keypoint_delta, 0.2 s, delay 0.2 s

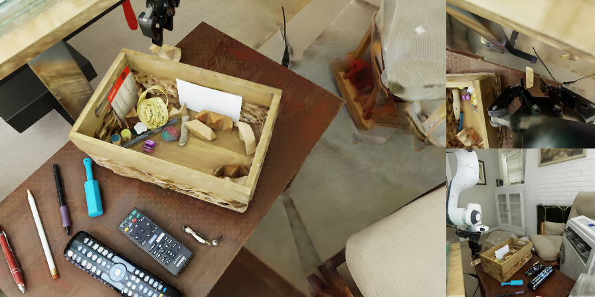R -129 472 510, -16 99 6, 36 0 93, 41. Camera 545, -1 89 45, 100 1 0

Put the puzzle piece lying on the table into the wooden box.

R507514500503501504499501496
